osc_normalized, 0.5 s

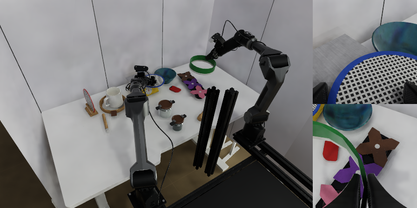R 398 -335 232, 64 29 -71, 41 -91 0, 6. L 573 -36 92, 63 -66 -42, -70 -71 7, 70. Camera -393 497 848, 64 -40 -66, -53 -85 0

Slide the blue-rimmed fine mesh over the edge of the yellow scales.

[0.000, 0.000, 0.000, 0.000, 0.000, 0.000, 1.00, -0.001, 0.016, 0.206, -0.006, 0.006, 0.027, -0.41]
